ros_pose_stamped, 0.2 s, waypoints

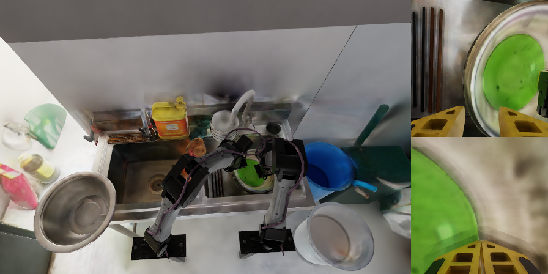R 339 -298 64, 21 -19 -96, 14 -96 22, 0. L 330 -128 194, 26 -20 -95, 11 -97 23, 27. Camera -101 11 1140, 53 0 -85, -5 -100 -2
right_pose: {position: {x: 0.3393, y: -0.2977, z: 0.0640}, orientation: {x: 0.986, y: 0.082, z: 0.096, w: 0.105}}
right_gripper: {position: 0.0000}
left_pose: {position: {x: 0.3295, y: -0.1280, z: 0.1945}, orientation: {x: 0.984, y: 0.068, z: 0.124, w: 0.108}}
left_gripper: {position: 0.0268}

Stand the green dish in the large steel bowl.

right_pose: {position: {x: 0.3362, y: -0.2976, z: 0.0640}, orientation: {x: 0.986, y: 0.081, z: 0.094, w: 0.114}}
left_pose: {position: {x: 0.3296, y: -0.1284, z: 0.1950}, orientation: {x: 0.985, y: 0.068, z: 0.120, w: 0.108}}
left_gripper: {position: 0.0259}
